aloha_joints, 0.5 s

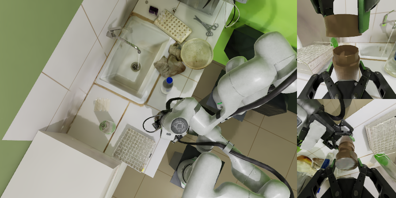R joints 50 -14 4 -154 -21 141 -82, 279 55 170, 22 -11 -97, 46 89 0, 77. L joints 0 -87 -141 -162 -22 152 -119, 284 59 63, 97 23 -6, 23 -97 -1, 91. Camera 283 209 1526, 8 -15 -99, -90 -45 0
[0.000, -1.513, -2.467, -2.822, -0.391, 2.648, -2.082, 1.00, 0.865, -0.241, 0.062, -2.690, -0.367, 2.458, -1.422, 0.85]

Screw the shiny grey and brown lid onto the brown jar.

[0.019, -1.525, -2.475, -2.810, -0.360, 2.658, -2.117, 0.45, 0.865, -0.242, 0.062, -2.691, -0.367, 2.458, -1.422, 0.40]
